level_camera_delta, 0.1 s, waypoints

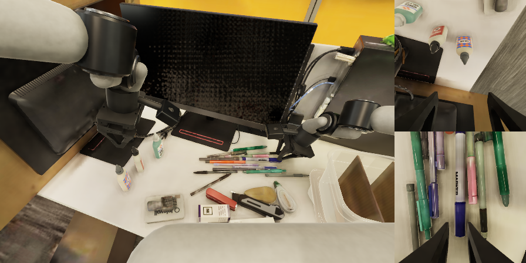R 267 503 380, -34 94 6, 5 -5 100, 19. L -164 318 299, -26 97 1, -3 0 -100, 55. Base. Camera 538, 0 72 69, 100 0 0

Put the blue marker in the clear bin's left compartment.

R501510500500502500499 L500500500501501501501 B500500499
